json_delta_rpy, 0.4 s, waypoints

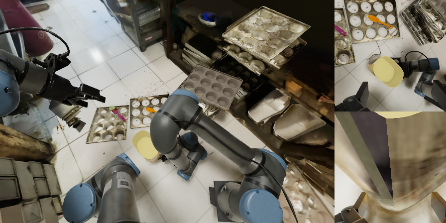R 248 82 27, -16 68 -72, 98 17 -6, 87. L 331 284 561, 17 -40 -90, 0 -91 41, 88. Camera 76 1 1005, 45 2 -89, 3 -100 -1

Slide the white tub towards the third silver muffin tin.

{"right": {"position": {"x": 0.7, "y": -3.5, "z": 4.5}, "rotation": {"roll": 0.1, "pitch": -0.2, "yaw": 0.1}}, "left": {"position": {"x": 0.0, "y": -0.2, "z": 0.2}, "rotation": {"roll": -0.1, "pitch": 0.1, "yaw": 0.0}}}
